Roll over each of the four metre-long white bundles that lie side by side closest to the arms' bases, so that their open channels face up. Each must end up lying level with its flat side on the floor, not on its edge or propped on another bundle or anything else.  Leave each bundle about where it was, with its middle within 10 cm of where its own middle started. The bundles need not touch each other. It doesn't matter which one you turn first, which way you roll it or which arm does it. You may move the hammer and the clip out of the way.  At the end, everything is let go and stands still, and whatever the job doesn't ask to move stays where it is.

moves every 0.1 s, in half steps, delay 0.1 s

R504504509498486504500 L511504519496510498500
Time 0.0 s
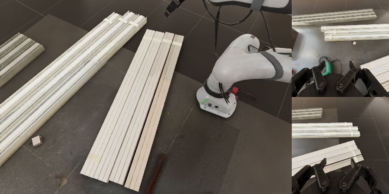C563 R525624425461588526558501582088e638577325 L382624217461588527559502581088e514578144

R508508519499470508500 L522508541492522499500
R514518529497458512500 L537518562488530497500
R516524535496452515500 L549524578486536495500
R508522529498462511500 L541520564489528495500
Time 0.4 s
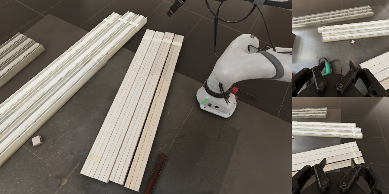C563 R527626427455587519548505588088e641578328 L384625222463589527566505575088e512577142

R507526530500466510500 L547526562491526494500
R507530534501466509500 L551528564491526494500
R510532537503466508500 L554530565491526494500
R513536542503466508500 L561538567491526494500
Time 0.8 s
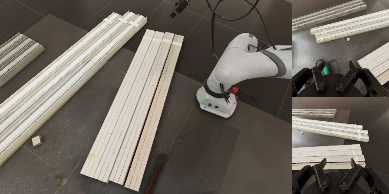C563 R530630431447585509531510594088e645577336 L390629231467591526575508566088e507574140

R513536545503466508500 L565542566491526494500
R515536548501466509500 L568544567492526496500
R509524540502474506500 L551532550495520496500
R510528542502476503500 L552534549496518498500
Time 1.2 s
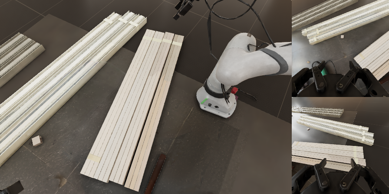C563 R532637435442582499516512598088e647576343 L399635240473593525582509556088e503572139

R512532543502474503500 L555536552498518497500
R517538547504470505500 L565544559496520498500
R514530539502476503500 L552534549499516498500
R515532541502476503500 L556538546499516498500
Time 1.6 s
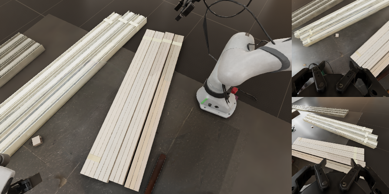C563 R534642440440580492504513599088e647575351 L407641246476594523587510548088e500570138

R516536540502474503500 L560540546499516498500
R522542544501472504500 L569544551499518498500
R517532534500476503500 L558536542499514498500
R520534535500476503500 L561538540499512498500
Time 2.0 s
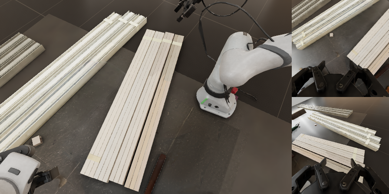C563 R536648445438578486494513599088e647574359 L415646252479595523591510540088e496568138

R521536536501474502500 L565540539499512498500
R524544540500470503500 L576546544498514497500
R519534533501476502500 L560536536499510498500
R520534535500476503500 L563540533499510498500
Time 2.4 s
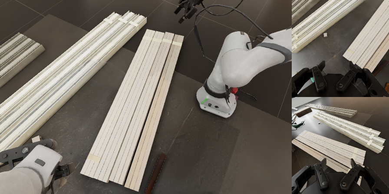C563 R538654449438576480484513598088e647574368 L424652257482596522594511532088e493566139

R521538536500474503500 L568542532498512497500
R525544538501470504500 L579548534498514497500
R521534532500476503500 L564538528500510497500
R519534533500476503500 L568540525499510498500
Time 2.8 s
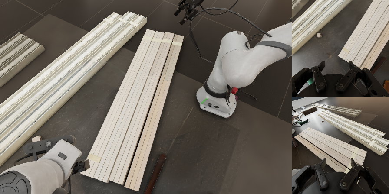C563 R540660453438574473474513596088e646575377 L433658261484597520596511524088e490564141

R523536535501474504500 L571542523498510497500
R525544538501470504500 L584548524498512497500
R521534532501476504500 L567540521499510496500
R519536533501476504500 L569542517498510497500
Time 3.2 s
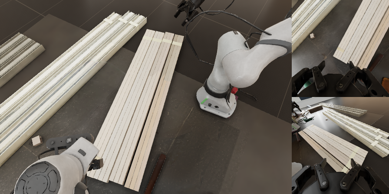C563 R543666458440572467464513593088e645577385 L443664263486597519598511517088e486561143

R520536535499474506500 L572544515498512497500
R522542538499470508500 L585550515498514497500
R515532531499476508500 L568540512499510498500
R513532532497476510500 L570542509498510497500
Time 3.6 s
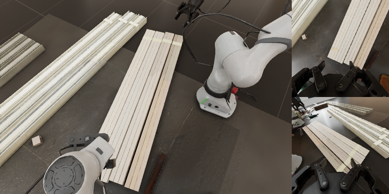C563 R546672462443572460455513588088e644580394 L453670265488598517599510509088e483559146

R515536534498474511500 L573544506498510497500
R518542539497470512500 L585548505498512497500e490486534
R512534533497476512500 L570540504498510497500
R510536535497476512500 L572542500498512497500
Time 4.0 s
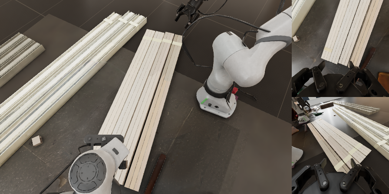C563 R548678466446571454446512583088e643585402 L463676265490598515600510502088e481556151

R513540535497474512500 L573542499498512497500
R516546540497470512500 L585548498496514495500
R513536535497476512500 L570538499498510497500
R511538536497474512500 L573540495496512495500
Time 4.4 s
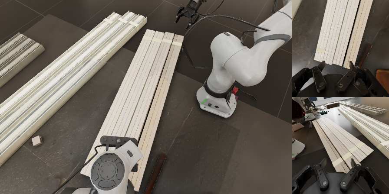C563 R551684470449568448437511576088e642592410 L472682264492599513599509494088e480555155

R514542537497472512500 L577542494496514495500
R518548542495468514500 L587546491495516494500
R511538536497476512500 L573536495496512495500
R511542539495474514500 L575538491496514495500
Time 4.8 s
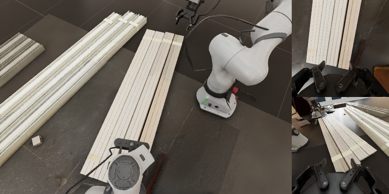C563 R553690474454566441427510568088e640600418 L482689262494599510599508485088e478553161

R514546539495470514500 L581538489495516494500
R519548543495466514500 L587542484494518495500
R517550544495464514500 L588544481493520493500
R513548542495466514500 L582540483493518493500
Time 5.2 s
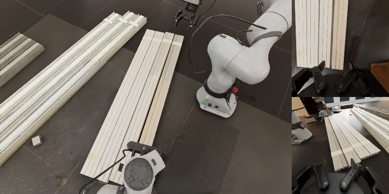C563 R556696478459563434419508557088e635608425 L491695259495600507597506475088e477552168

R511542539495470514500 L571534486494518495500
R510534535497474512500 L559528489494514495500
R511526529495476511500 L550522491495514496500
R512520526495478511500 L543516494498514497500
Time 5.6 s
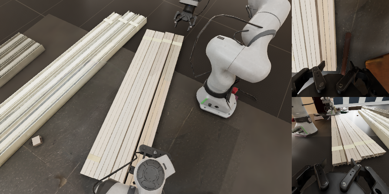C563 R557702482467561428411505545088e628616432 L500700256498600503594503467088e476551175

R512516523497480510500 L536512496498514497500
R510516520497482510500 L532510497499514498500
R508516519497484507500 L529508499499514498500
R509514516497484507500 L527506500499512498500
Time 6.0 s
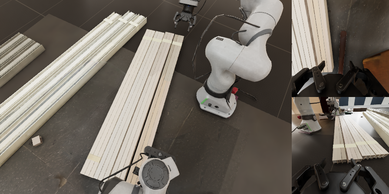C563 R558704484471559425407503538088e623620436 L504702254499600501593501463088e476551179

R509514516497484507500 L527506500499512498500
R508512514497488507500 L526504501500512497500
R507510513499490506500 L520502503500510497500
R505506511498494504500 L515500504502508499500
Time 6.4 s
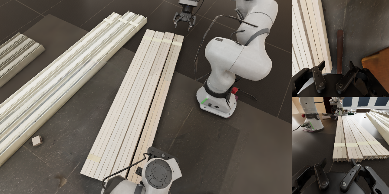C563 R559705485474558423405502533088e619623438 L506704253500600499591500459088e476551181

R506504508498494504500 L512498506
R505504506498496504500 L512498506
R505504506498496504500 L510496507
R504504505 L509498506
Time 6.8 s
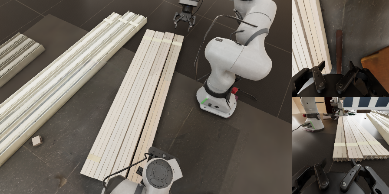C563 R559705486475558422405501532088e618624438 L507704253500600499591500458088e476551182

R502504503 L505498504
hold
hold
hold
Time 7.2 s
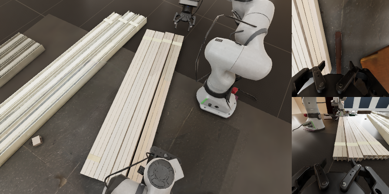C563 R559706486475557422405500531088e616626439 L508704254500600500590500456088e476551182

hold
hold
L502520499500500500482
L502538499500500500482
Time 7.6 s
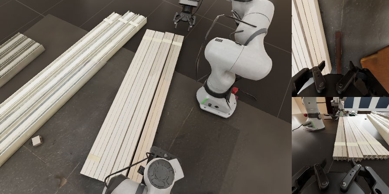C563 R559706486475557422405500531088e616626439 L508704254500600500590500456087e475551183

L502560496499496498484
L498574494496494498494
L500574493495492496500
L501566492496490495500
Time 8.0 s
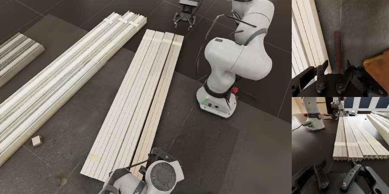C563 R559706486475557422405500531088e616626439 L508710254498600502588503453070e473553193

L503552498496490495500
L504540502498490497500
L507524503499492498460
L505512504499492498460
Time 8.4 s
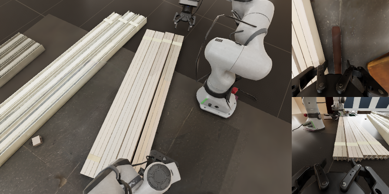C563 R559706486475557422405500531088e616626439 L507718253500600500589500454069e468556206

L504502505500492500460
L499498506501494502460
L498498504501494502460
L497498502501494502460
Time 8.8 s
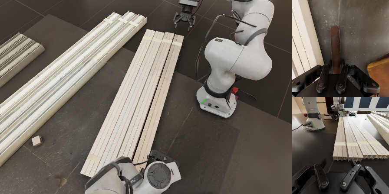C563 R559706486475557422405500531088e616626439 L508719253501600500589499454036e468557209

L496498501501494502469
L496498501501494502470
L496498501501494502470
L496498501501496502470
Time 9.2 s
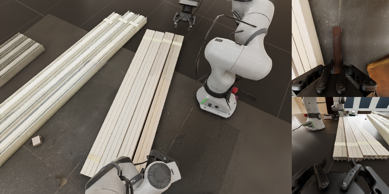C563 R559706486475557422405500530088e616626439 L508719253501600500589499455030e468557209

L496498501
L496498501
L496498501
L496498501
L509486499
L520472498
L547468493
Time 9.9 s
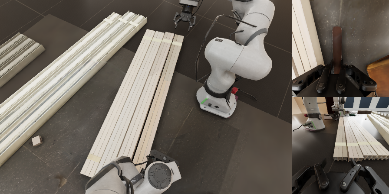C563 R560706486475557422405500530088e617625439 L509719253501600500590499457030e469557208

L564468493
L570478491501504504490
L579490490
L570506491
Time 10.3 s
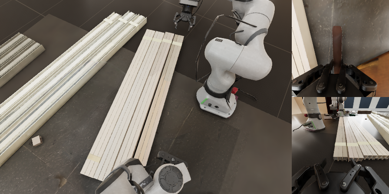C563 R560706486475557422405500530088e617625439 L519716252502600501591499458030e471556206

L561520493
L538526498495502504490
L520524500494502502490
L511518502494500502530
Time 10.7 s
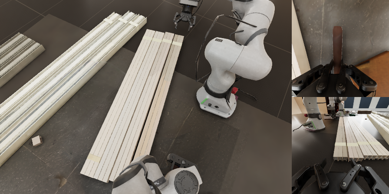C563 R560706486475557422405500530088e617625439 L527717250501600502590500457030e474557208

L507512503496500501530
L508508501496502501530
L506504501498504501523
L503504500497504502514
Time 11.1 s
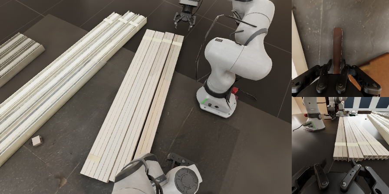C563 R559706486475557422405500530088e617625439 L527718251501600501591499458050e474559211

L500504500497504502506
hold
hold
hold
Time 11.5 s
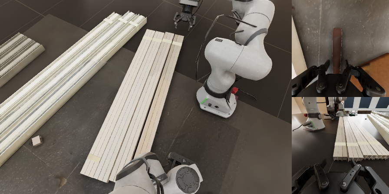C563 R559706486475557422405500530088e617625439 L528719251500600500591500458060e474559212

hold
hold
hold
hold
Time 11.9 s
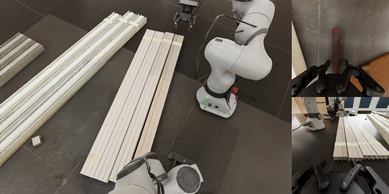C563 R559706486475557422405500530088e617625439 L528719251500600500590500457060e474559212

L497468500500500500510
L497438500500498500510
L488416518504496499526
L473402534510496503518
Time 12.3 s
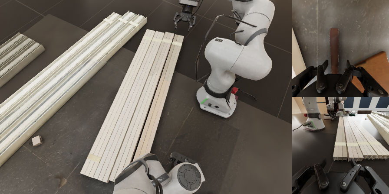C563 R559706486475557422405500530088e617625439 L530715250502600496590497457071e473558209

L461418535512498503518
L452434550514496505509
L446450561514496505500
L443458575511494505500
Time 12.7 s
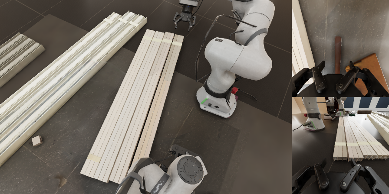C563 R559706486475557422405500530088e617625439 L529704256503600500591497458089e474553196

L455472557507494503500
L461476565504492499500
L462480574504494499500
L462482587504494499500
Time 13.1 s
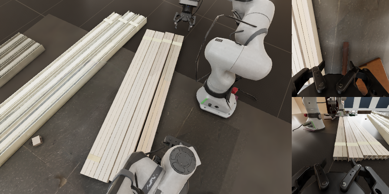C563 R559706486475557422405500530088e617625439 L523700265502600503592499460089e474553194

L469488569504494499500
L469496574503494498500
L469502577502494499500
L466504589503494498500
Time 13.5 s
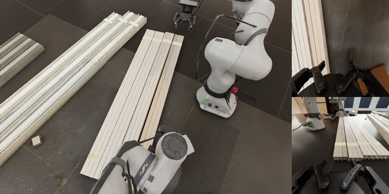C563 R559706486475557422405500530088e617625439 L518697276502600506592500461089e471553197

L474506570502492499500
L474510573500490497500
L475514578502490496500
L470516588503490498500
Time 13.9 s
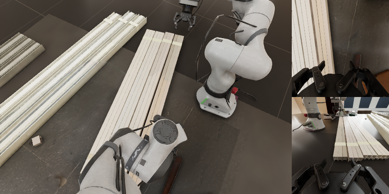C563 R559706486475557422405500530088e617625439 L513697287503600508593500462089e467555204

L477514571503490498500
L478520568503490498500
L480522564503490498500
L480522564503490498500
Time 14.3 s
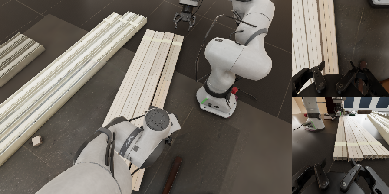C563 R559706486475557422405500530088e617625439 L509699297504599510593500464089e464558212

L483522559503490498500
L487522551503490498500
L493522542503492498500
L496522535504492499500
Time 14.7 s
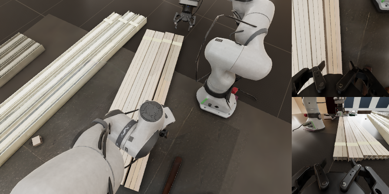C563 R559706486475557422405500530088e617625439 L505701305504599511594499466089e461561217

L498520528504492499500
L500518524504492499500
L500518524504492499500
L500516524504492499500
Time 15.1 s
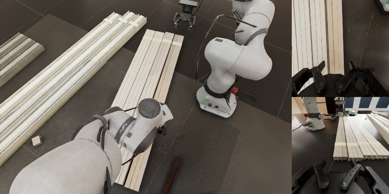C563 R559706486475557422405500530088e617625439 L504703308504599511594499467089e460563221

L500516524506494498500
L501514519506494498500
L503510515506494498500
L504508512504494499500
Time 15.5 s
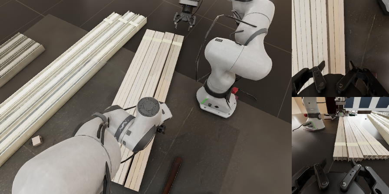C563 R559706486475557422405500530088e617625439 L503704310504599511595500468089e460564222

L505506511504494499500
L504506509504494499500
L504506509504494499500
L505506506504496499500
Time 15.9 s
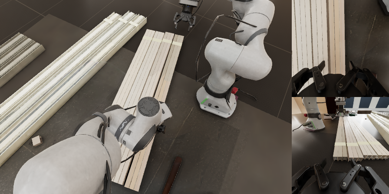C563 R559706486475557422405500530088e617625439 L504705310504599511595500469089e460565223

L504504505
hold
hold
hold
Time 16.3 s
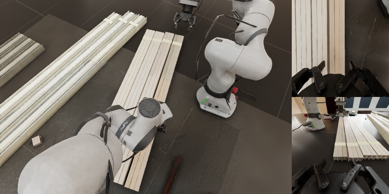C563 R559706486475557422405500530088e617625439 L504705311504599513595500470089e460565224

hold
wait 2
R496530498
R492558496
R491566494
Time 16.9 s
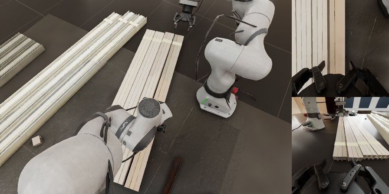C563 R559707486475557422405500531088e616626439 L504705311504599513595500470089e460565224

R493574490 L499500498
R496570491
R499550486 L499502498
R499528481e508492497 L498502497
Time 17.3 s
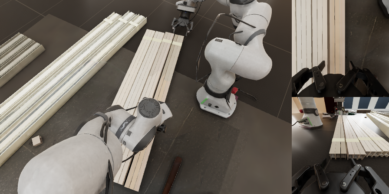C563 R557716484474556422405500532088e616630439 L504705311504599513595500470089e460565224

R499508471e520474493 L498504497
R500492463 L498504497
R502480454 L498506497
R504476450 L498506497
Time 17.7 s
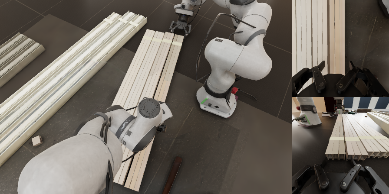C563 R554719482474557422405499531088e617630439 L504705311504599513595500470089e460565224

R503474439 L496508495
R497474428497494500500 L498508494
R498476435496494501500 L498508494
R499480447496494501500 L498508494
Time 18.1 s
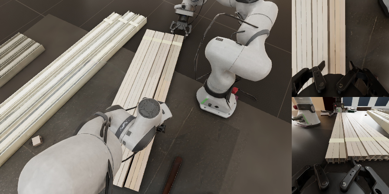C563 R554718478473559424405500533088e621626437 L504706311504599513595500470089e460565224

R508492477496494501500 L498508494
R515504504496494501500 L498508494
R514504502496494501460 L498508494
R512504499496494501460 L498506494
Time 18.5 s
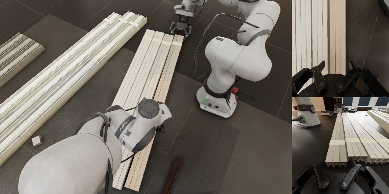C563 R554718477474559424405500532086e623625436 L503706311504599513595500470089e460565224

R509500496495494504460 L499504496
R510500493495494504460 L499502496
R505500489495494504460 L500502497
R502500489495494504460
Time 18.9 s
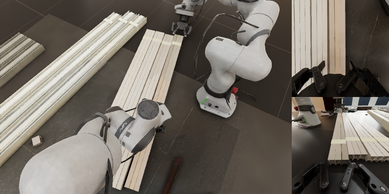C563 R555718478474559424405501533064e622625436 L503707311504599513595500470089e460566224

R503472488495494504460
R502446486495494504460
R502416482492494506490
R502388476489494505490
